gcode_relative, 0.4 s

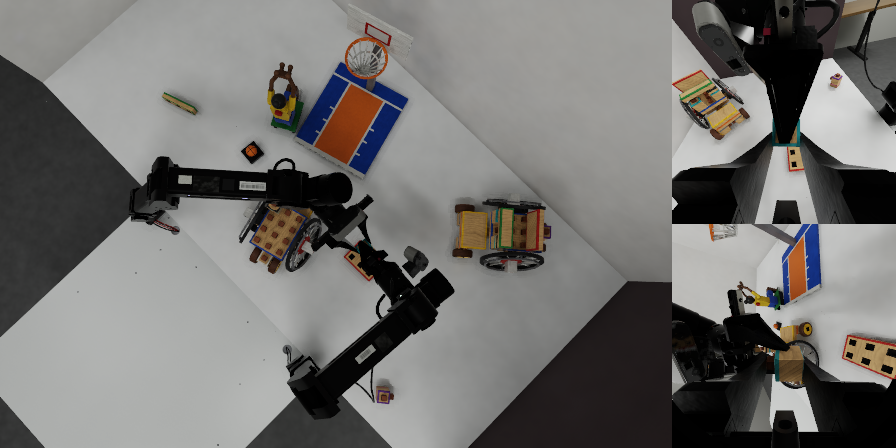R 330 -189 207, 13 86 -49, 8 -50 -86, 42. L 332 -177 204, 2 -86 -51, -99 7 -15, 31. Camera 244 -179 1233, 8 7 -99, 71 -70 0

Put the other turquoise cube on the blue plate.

T1 G91 G1 X0.3 Y0.5 Z-0.5 A0.0 B0.0 C0.0 S57.1
T2 G91 G1 X-1.4 Y0.0 Z0.0 A0.1 B0.2 C-0.6 S0.0
